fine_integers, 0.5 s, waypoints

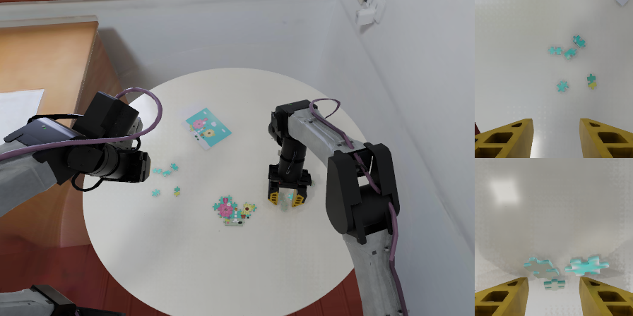R 338 -126 13, -43 1 -90, -1 -100 0, 38. L 301 223 167, 46 3 -89, 5 -100 -1, 33. Camera -14 -44 704, 56 7 -82, 12 -99 0
33818,-12568,1316,-30603,203,6950,3807,30142,22284,16747,-30305,-719,-7342,3295

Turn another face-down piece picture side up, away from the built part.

33820,-12568,1316,-30594,214,6981,732,30131,22263,16747,-30313,-716,-7341,3322
